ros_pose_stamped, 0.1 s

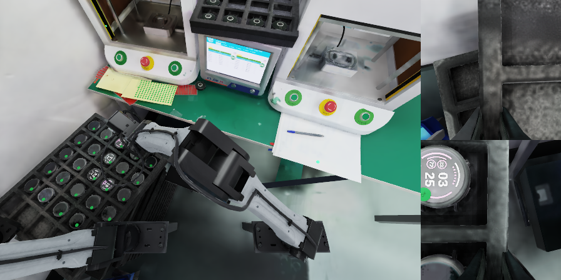R 317 277 -39, 30 42 -86, 85 -53 3, 15. L 22 613 -18, 28 36 -89, 84 -53 5, 15. Camera 52 2 569, 42 0 -91, 0 -100 0
right_pose: {position: {x: 0.3174, y: 0.2775, z: -0.0386}, orientation: {x: -0.841, y: -0.471, z: -0.240, w: 0.114}}
right_gripper: {position: 0.0149}
left_pose: {position: {x: 0.0218, y: 0.6132, z: -0.0185}, orientation: {x: -0.849, y: -0.474, z: -0.214, w: 0.092}}
left_gripper: {position: 0.0148}

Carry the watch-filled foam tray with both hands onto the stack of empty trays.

right_pose: {position: {x: 0.3125, y: 0.3156, z: -0.0279}, orientation: {x: -0.794, y: -0.536, z: -0.241, w: 0.157}}
right_gripper: {position: 0.0000}
left_pose: {position: {x: -0.0198, y: 0.6053, z: -0.0284}, orientation: {x: -0.812, y: -0.544, z: -0.191, w: 0.093}}
left_gripper: {position: 0.0000}
